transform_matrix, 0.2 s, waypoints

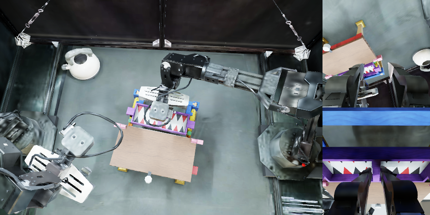R 66 -10 139, -46 9 -89, -17 -98 -2, 12. L -112 186 295, 37 -12 -92, 52 85 10, 41. Camera -184 -12 924, 35 0 -94, 4 -100 1
right matrix: 0.873 -0.175 -0.455 0.066 -0.148 -0.984 0.094 -0.010 -0.465 -0.015 -0.885 0.139; gripper: 0.012
left matrix: -0.772 0.519 0.366 -0.112 0.516 0.849 -0.116 0.186 -0.371 0.099 -0.923 0.295; gripper: 0.041

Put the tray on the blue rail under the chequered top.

right matrix: 0.871 -0.178 -0.458 0.064 -0.157 -0.984 0.084 -0.013 -0.465 -0.001 -0.885 0.134; gripper: 0.000
left matrix: -0.773 0.519 0.366 -0.112 0.515 0.849 -0.117 0.186 -0.371 0.098 -0.923 0.295; gripper: 0.042
